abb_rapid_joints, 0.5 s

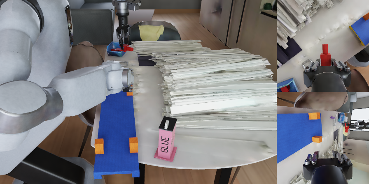R joints -22 23 -37 127 -37 15 -20, 344 16 139, 26 85 -45, 5 45 89, 49. L joints 78 66 -5 -118 -102 22 28, 316 399 164, 1 -1 -100, -59 -81 0, 36. Camera 300 -928 604, 7 87 -48, 100 -7 1
T_ROB_R: MoveAbsJ [-22.1,22.8,-37.5,127.5,-37.2,15.5,-19.5], vmax, fine, tool0;
T_ROB_R: g_MoveTo 49.3;
T_ROB_L: MoveAbsJ [78.4,66.2,-4.8,-118.0,-102.4,22.0,28.4], vmax, fine, tool0;
T_ROB_L: g_MoveTo 35.7;

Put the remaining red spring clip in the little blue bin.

T_ROB_R: MoveAbsJ [-7.7,10.4,-32.1,130.9,-21.2,31.4,-51.4], vmax, fine, tool0;
T_ROB_R: g_MoveTo 50.3;
T_ROB_L: MoveAbsJ [78.1,56.0,12.9,-104.2,-93.6,15.0,35.7], vmax, fine, tool0;
T_ROB_L: g_MoveTo 15.0;
